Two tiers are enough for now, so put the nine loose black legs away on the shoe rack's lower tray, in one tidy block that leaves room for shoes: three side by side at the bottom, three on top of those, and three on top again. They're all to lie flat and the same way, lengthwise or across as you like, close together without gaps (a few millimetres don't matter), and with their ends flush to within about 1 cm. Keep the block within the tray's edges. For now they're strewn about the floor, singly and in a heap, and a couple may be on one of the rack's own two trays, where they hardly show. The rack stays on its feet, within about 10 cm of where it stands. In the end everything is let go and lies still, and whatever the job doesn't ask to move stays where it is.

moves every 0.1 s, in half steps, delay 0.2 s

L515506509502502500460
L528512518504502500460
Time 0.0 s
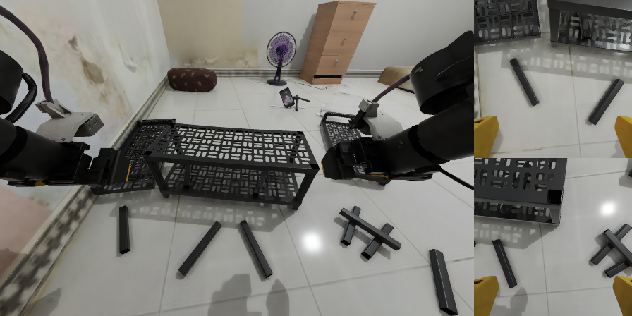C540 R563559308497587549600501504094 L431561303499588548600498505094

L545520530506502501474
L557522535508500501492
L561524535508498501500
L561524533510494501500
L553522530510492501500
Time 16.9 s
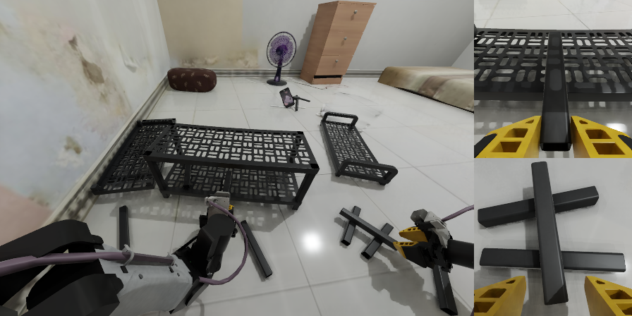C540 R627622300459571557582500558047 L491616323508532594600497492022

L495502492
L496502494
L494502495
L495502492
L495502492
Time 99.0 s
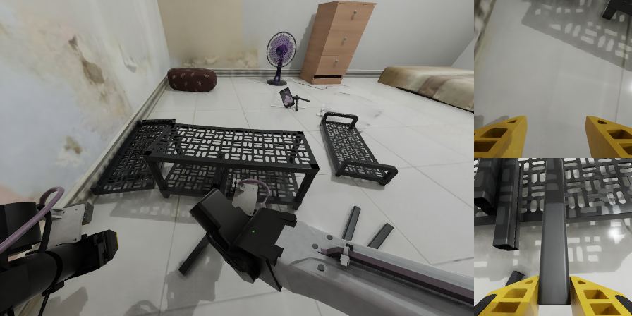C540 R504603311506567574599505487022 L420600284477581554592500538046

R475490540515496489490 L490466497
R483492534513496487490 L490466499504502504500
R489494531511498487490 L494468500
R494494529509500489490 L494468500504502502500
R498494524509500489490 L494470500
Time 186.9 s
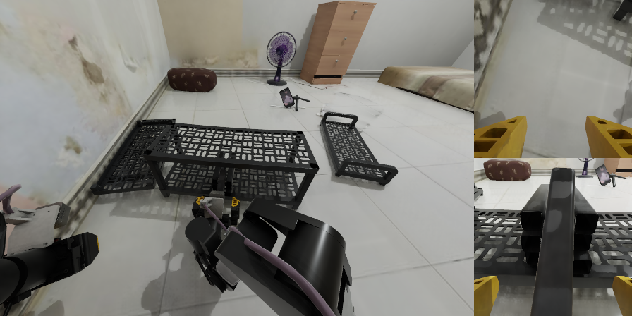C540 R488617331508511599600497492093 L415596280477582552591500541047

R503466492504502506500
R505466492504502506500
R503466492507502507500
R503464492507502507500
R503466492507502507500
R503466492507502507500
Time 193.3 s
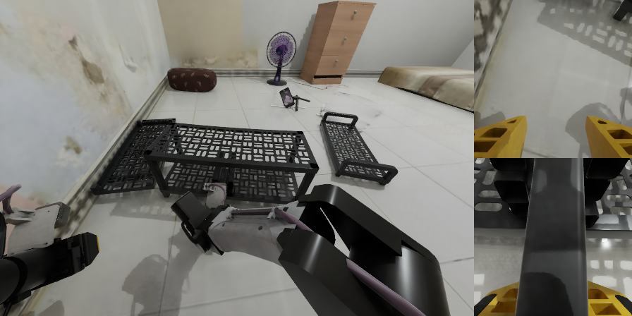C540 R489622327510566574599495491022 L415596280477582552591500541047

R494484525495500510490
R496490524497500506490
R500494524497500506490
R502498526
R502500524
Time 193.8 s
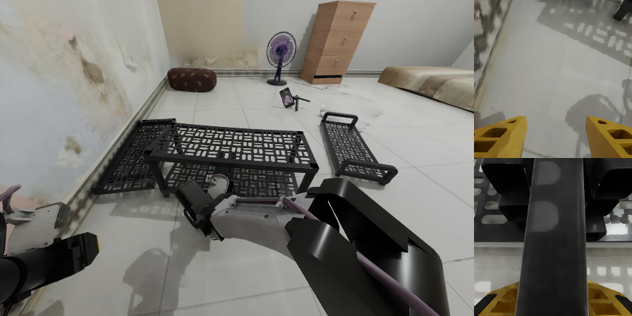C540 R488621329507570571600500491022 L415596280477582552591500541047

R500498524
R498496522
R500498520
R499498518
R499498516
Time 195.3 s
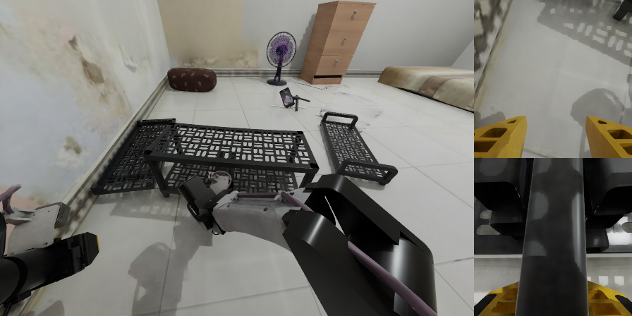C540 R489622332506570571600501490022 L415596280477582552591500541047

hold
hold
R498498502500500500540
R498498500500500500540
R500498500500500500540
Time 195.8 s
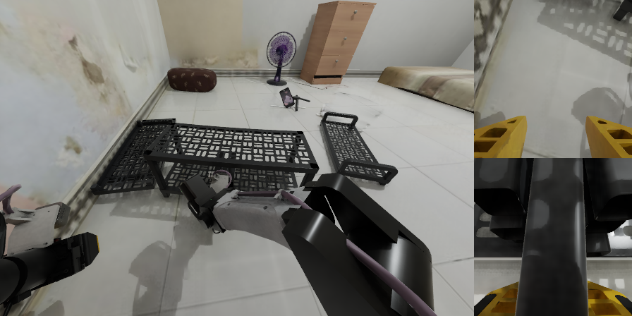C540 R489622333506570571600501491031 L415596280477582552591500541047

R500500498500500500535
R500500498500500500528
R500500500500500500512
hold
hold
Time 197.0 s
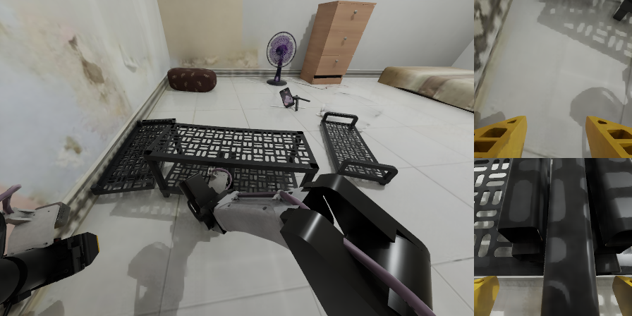C540 R487619337503560580599507490093 L415596280477582552591500541047

R522506480540504479500
R526514480538506473500
R528518480534506469500
R528518480534506469500
R527514482530506469500
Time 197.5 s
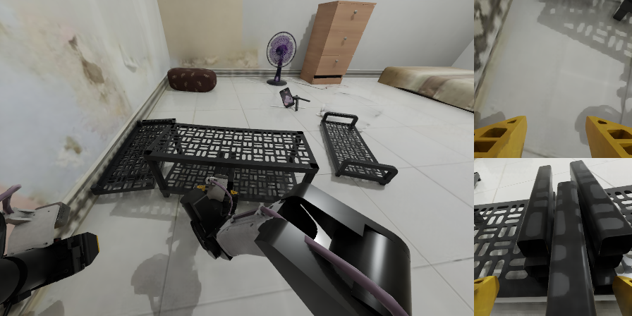C540 R486614339504529596599513492093 L415596280477582552591500541047

R522520480523506468500
R516520481515504469500
R512518481510502471500
R508518481504502476500
R506516481500500480500
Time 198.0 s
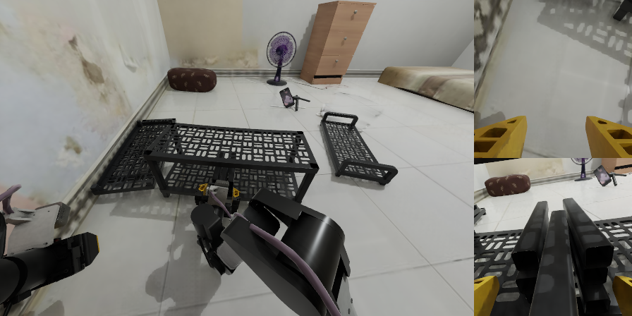C540 R489612340509505599599510490093 L415596280477582552591500541047

R504518482499500484500
R503516482497498488500
R503518482495498490500
R503518482495498492500
R501518482495498492500
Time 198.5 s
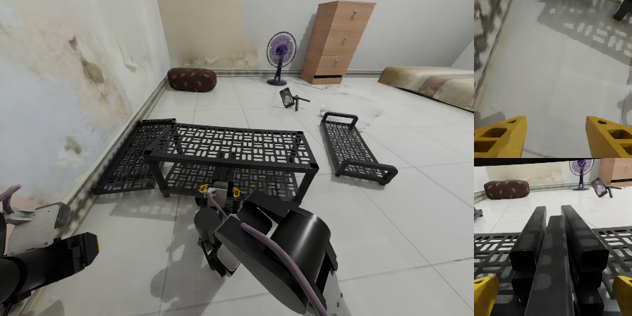C540 R489612339510501599599504490093 L415596280477582552591500541047

R503518482495498492500
R503518482496498494500
R503518482496498494500
R501518482496498494500
R501518482496498494500
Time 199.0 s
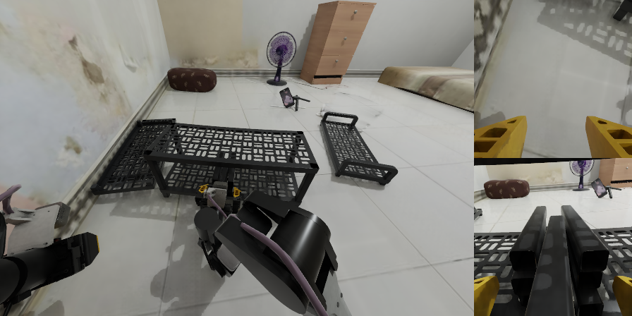C540 R489612339510501599599503490093 L415596280477582552591500541047

R503518482496498494500
R501518482496498494500
R503518482496498494500
R501518482496498494500
R501518482496498494500
R501518482496498494500
R501516482496498494500
R503516482496498494500
R501514486
R501512488
R501510488
R501510488
R501510488
R501510488
R501510488
R501508490
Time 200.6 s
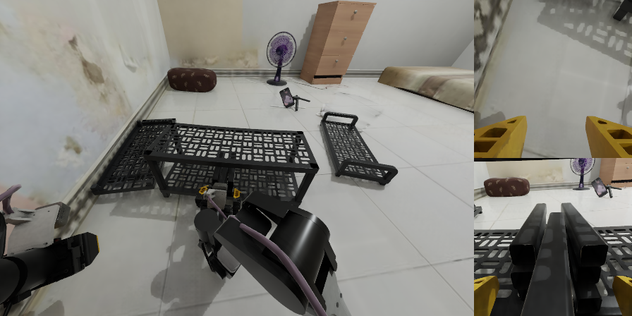C540 R489613338510502600600502490093 L415596280477582552591500541047

R500504494
R502502496
R500502496
R502506502
R503510508
R503514514
R504512522
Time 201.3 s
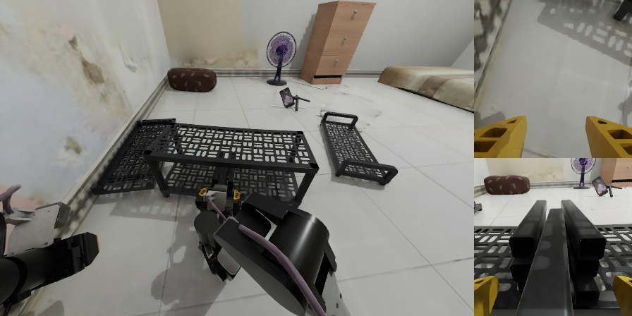C540 R490614338509503600600501491093 L415596280477582552591500541047

R500506530
R499498542
R500494548
R498494548
R498494548
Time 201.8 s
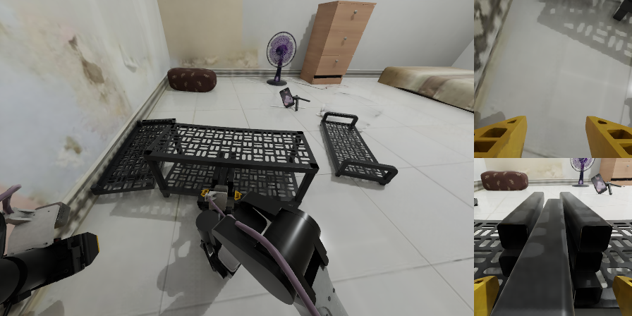C540 R491617341511504599599500489093 L415596280477582552591500541047

R498494548
R497492536
R497492534
R495492533
R497492532
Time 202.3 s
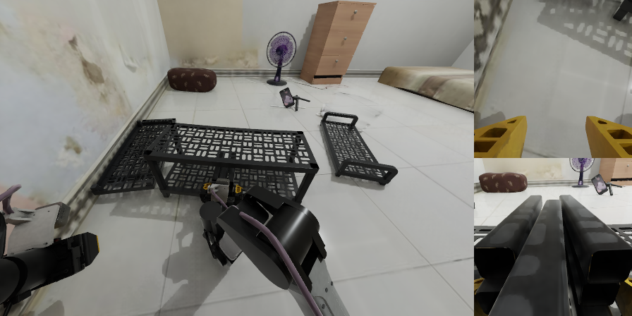C540 R491617347510503599599500490093 L415596280477582552591500541047

R498490530
R498490530
R498490528
R498486526
R498484524
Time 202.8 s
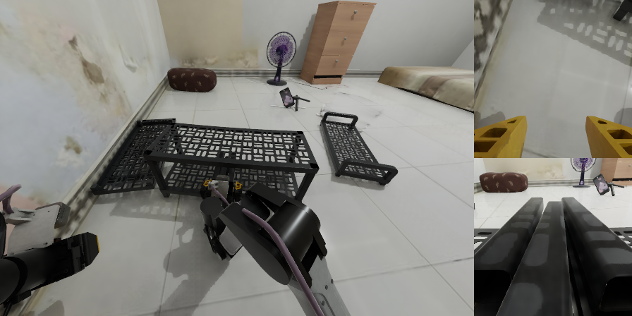C540 R491616351510504599599500490093 L415596280477582552591500541047

R498484522
R500484520
R501484518
R501484516
R501484516
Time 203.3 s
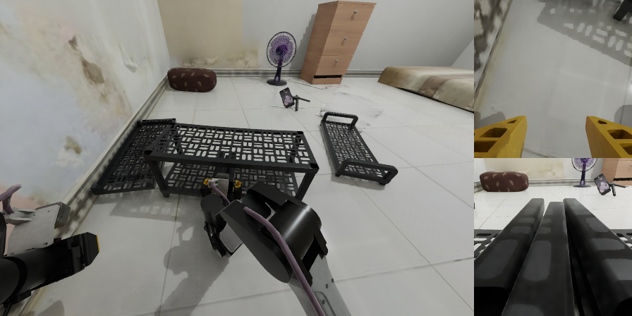C540 R491616352510504599600500490093 L415596280477582552591500541047

R501484516
R501484516
R501486512
R499486508
R496488504
R496488502
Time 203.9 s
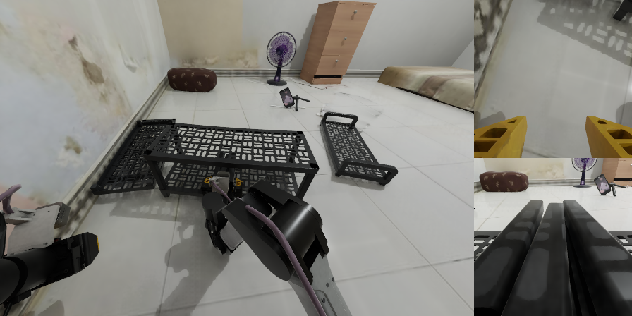C540 R491616353510504599600499490093 L415596280477582552591500541047

R498488502
R498488502
R498488502
R498488502
R498488502
R498488502
R498488502
R498490502
R498490502
R498490500
R498490500
R498490500
R498492500
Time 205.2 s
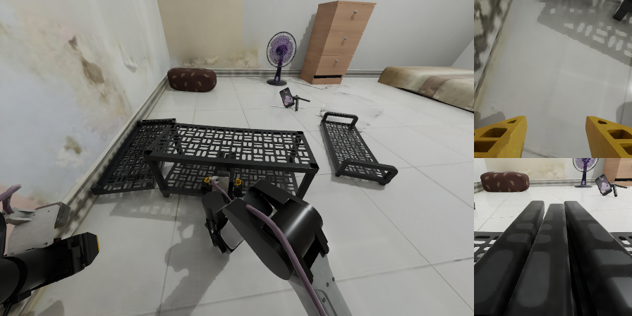C540 R491616354509504600600499491093 L415596280477582552591500541047

R500492500
R500488506
R501482514
R504482520
R504484524
R502488524
R500492520
R497498516
R499506514
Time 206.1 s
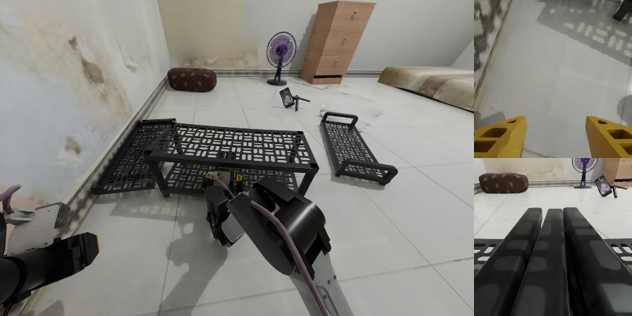C540 R492613359509503600600500491093 L415596280477582552591500541047

R499510516
R501514512
R501518508
R499524506
R498524504
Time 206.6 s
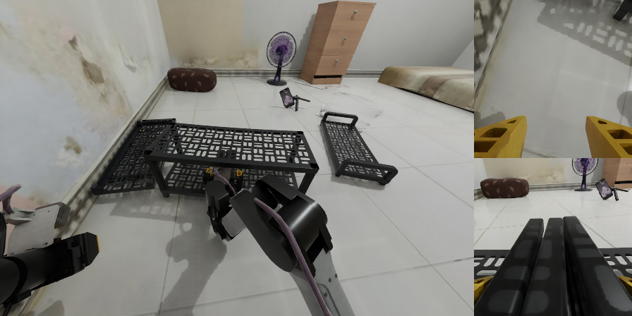C540 R492611362509502600600502491093 L415596280477582552591500541047

R500526502
R500528500
R500528500
R500530500
R500528500
R500528500
R500528500
R500528500
R502530500
R502528500
R502524498
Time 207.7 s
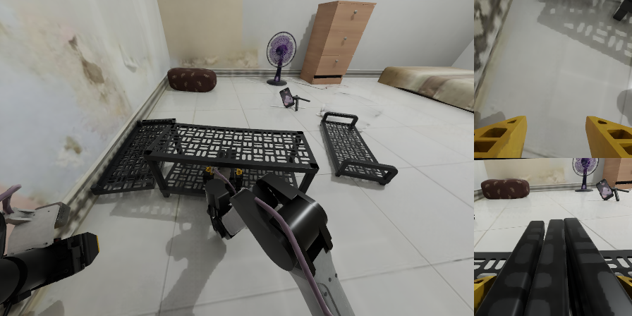C540 R491611362509502600600502491093 L415596280477582552591500541047

R502524498
R502524498
R502524498
R502524498
R504522496
R504522496
R504522496
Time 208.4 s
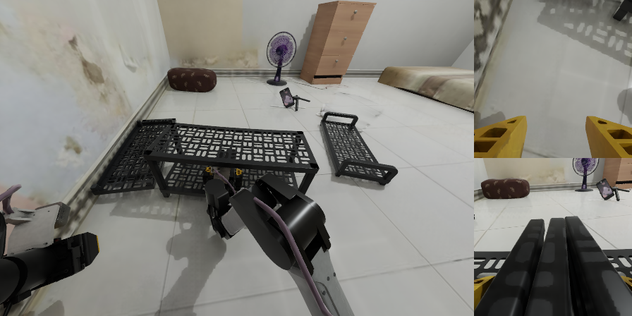C540 R491611363509502600600502491093 L415596280477582552591500541047

R504522496
R504502498502502496500
R504482500506502496500
R501482494507502493500
R501482488507500493500
R500484480508500495500
R500486472508500497500
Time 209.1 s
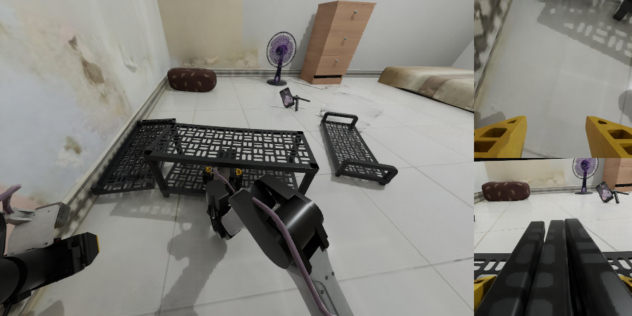C540 R491610363509498600600502491093 L415596280477582552591500541047

R499496468506502498500
R499502468506502496500
R496510472
R494514476
R495514482502500496500
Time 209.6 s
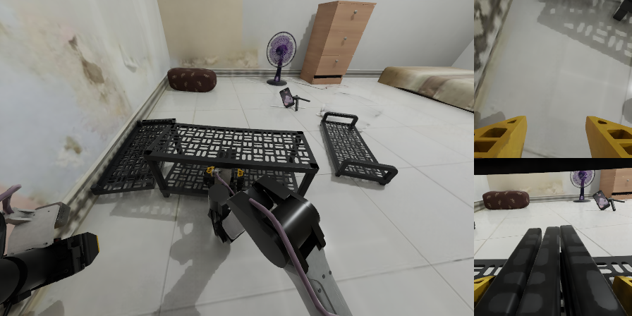C540 R492610360510493599600502491093 L415596280477582552591500541047

R495508482
R495504484506500498500
R493496485508500499500
R491496487508500497500
R491496487506500498500
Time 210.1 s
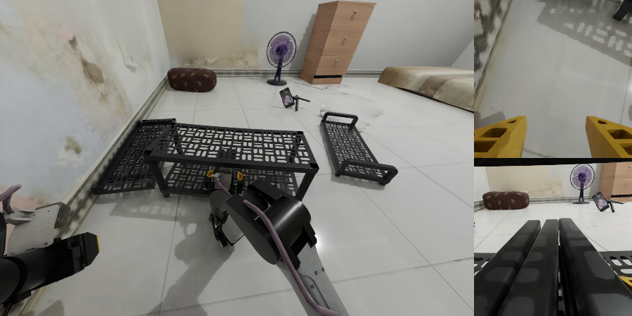C540 R493612359510490599600501490093 L415596280477582552591500541047

R489498489
R489498489
R489498491
R489498491
R489498491
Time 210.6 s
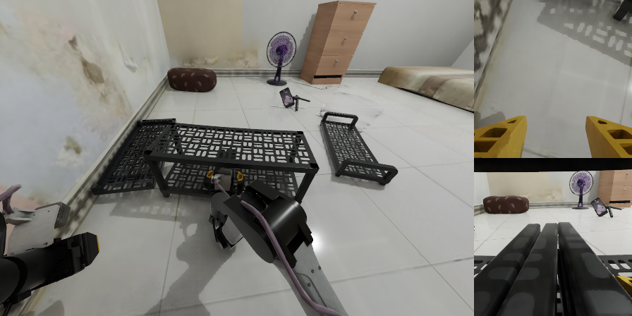C540 R493612359510487599599500490093 L415596280477582552591500541047

R489498491
R489498491
R491498491
R493498493
R496498496
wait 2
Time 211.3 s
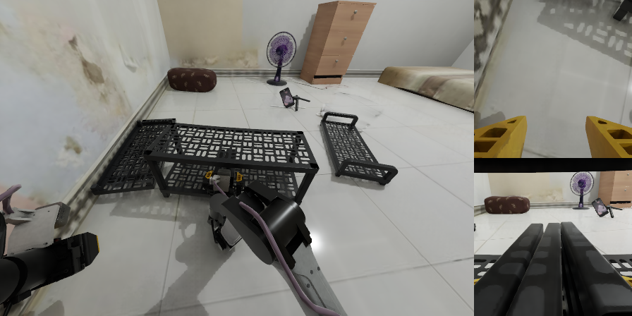C540 R492612358510487599600500490093 L415596280477582552591500541047

hold
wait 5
R500488498498498500500
R498478498496498500500
R497472490492498501500
R499462482492498503500
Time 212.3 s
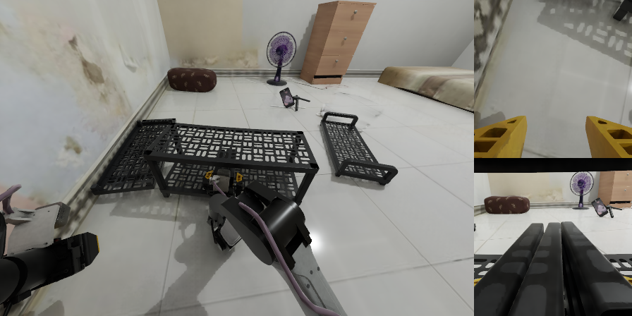C540 R492612358510488599599499490093 L415596280477582552591500541047

R500460474495498506500
R504454476499500510500
R506452479501500510500
R508452481501502510500
R509456483501502510500
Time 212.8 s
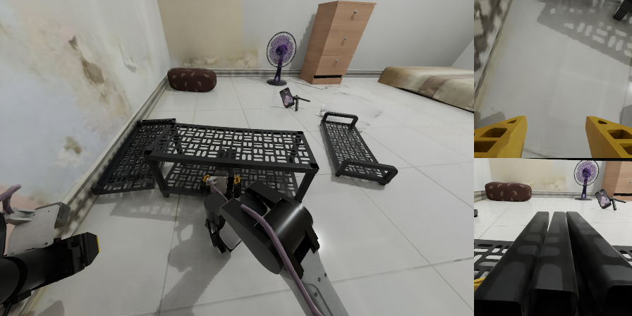C540 R490613354508496600600496492093 L415596280477582552591500541047

R509456485503502510500
R509460487505502510500
R509462487505502508500
R509460491505502508500
R508458495507500507500
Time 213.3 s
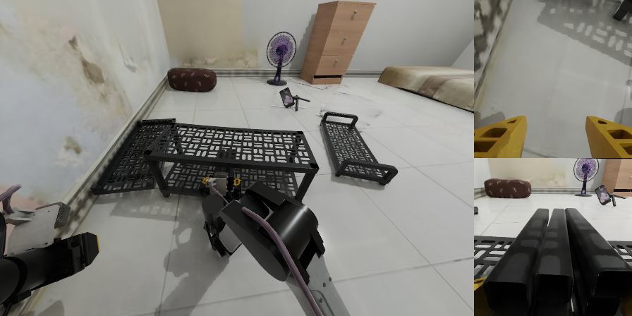C540 R490614351508499600600496492093 L415596280477582552591500541047

R510456497507500509500
R510456497507500509500
R508456497507500509500
R508454499507500509500
R508454499507500507500
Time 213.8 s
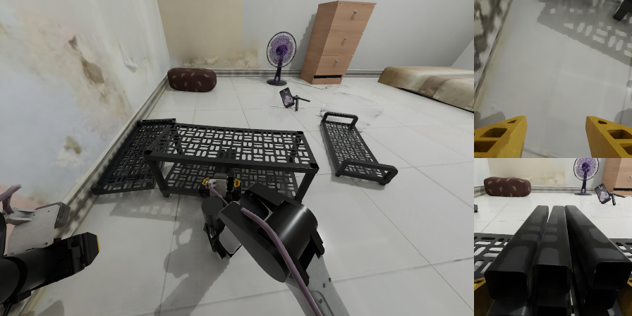C540 R490614351508499600600496492093 L415596280477582552591500541047

R508454497507500507500
R508454497507500507500
R508454499507500507500
R508454499507500507500
R508454499507500507500
R508454499507500507500
R508454499507500507500
R506458500507500507500
R504472500504500506500
R504490502
R504498502
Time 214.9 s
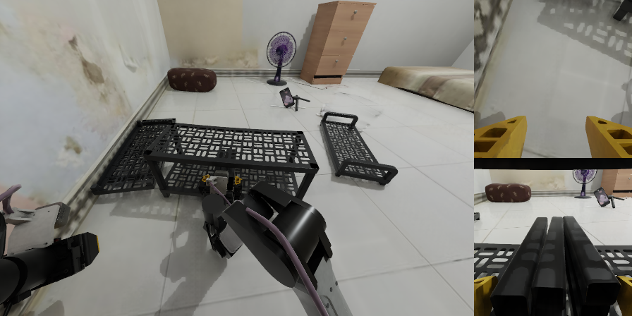C540 R490608351508497600600500491093 L415596280477582552591500541047

R504500502
R504500502
R504500502
R504498502
R504498502
R504498502
R504498502
R504498502500500500495
R502498500500500500495
R502496500500500502492
R502496500500502502492
R502496502500502502492
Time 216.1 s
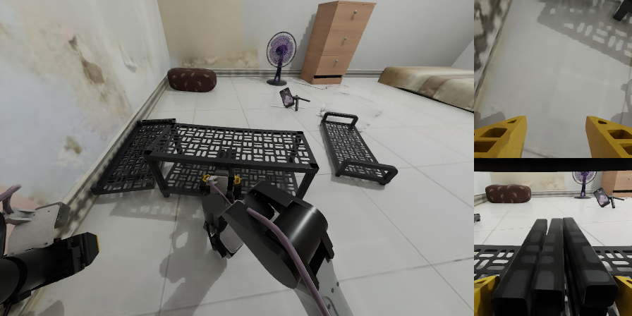C540 R490609350508497600600500492087 L415596280477582552591500541047

R502496502500500500492
R502498502500500500492
R500498502500500500492
R500498502500500500492
R500498502500500500492
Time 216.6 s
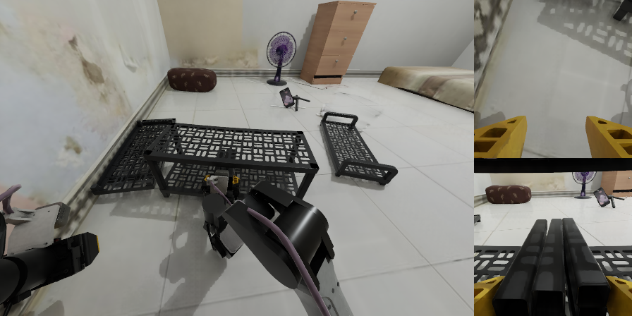C540 R490609350508497600600500492072 L415596280477582552591500541047

R500498502500500500492
R500498502500500500492
R500498502500500500495
R500498500500500500495
R500498500500500500506
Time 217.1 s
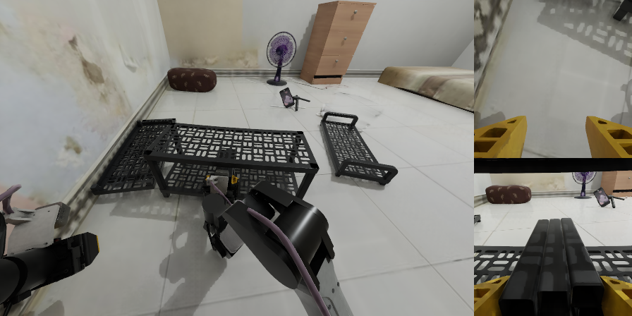C540 R490609350508497600600500492067 L415596280477582552591500541047

hold
R500496498502502500500
R500494494
R499494490
R501494488504502500500
R501494484
R497498484
R495500484
R495498486
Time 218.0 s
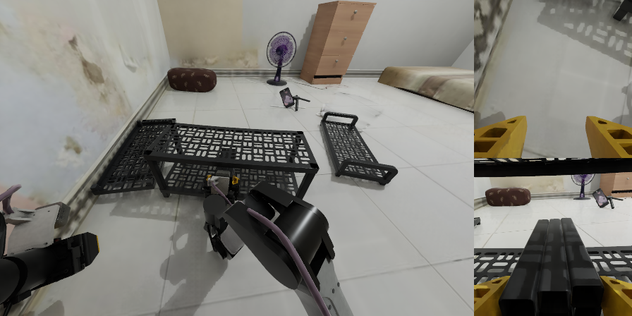C540 R491608349509496599600502491067 L415596280477582552591500541047

R497500490
R497498492
R495498492
R495498492
R495498492
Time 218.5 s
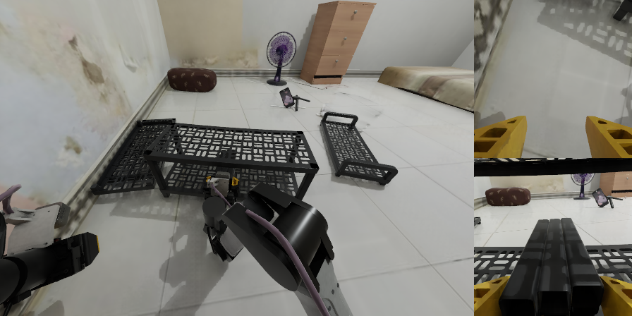C540 R491608348509496599600502491067 L415596280477582552591500541047

R495498492
R496498494
R496500494
R500500498
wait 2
R500500498500500500528
